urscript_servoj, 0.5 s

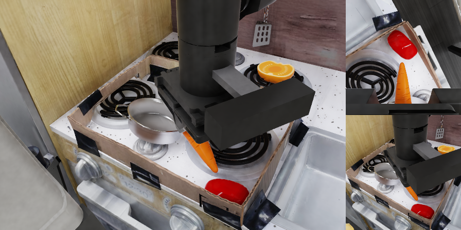R joints -8 82 52 -61 0 113, 240 8 61, -2 0 -100, -86 51 2, 23. Camera -20 -160 340, 61 45 -65, 55 -83 -7
servoj([-0.1371, 1.4313, 0.9056, -1.0681, -0.0035, 1.9709])
rq_move(177)

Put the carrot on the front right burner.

servoj([-0.1164, 1.4235, 0.9380, -1.0859, -0.0019, 1.9993])
rq_move(255)
